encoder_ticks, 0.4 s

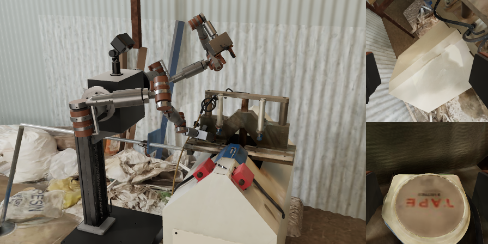R joints 7 101 -33 -78 -3 21 119, 427 170 36, 26 87 -42, 96 -29 1, 72. L joints -29 54 -40 -94 -83 129 -25, 470 413 440, 58 -3 -81, -52 -78 -35, 72. Camera 941 -1677 821, -32 88 -34, 94 34 0
2124,3194,1677,1159,2011,2283,3398,72,1721,2660,1591,977,1102,3520,1762,72

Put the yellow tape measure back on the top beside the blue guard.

2124,3194,1677,1159,2011,2283,3397,62,1721,2660,1591,977,1102,3520,1762,72
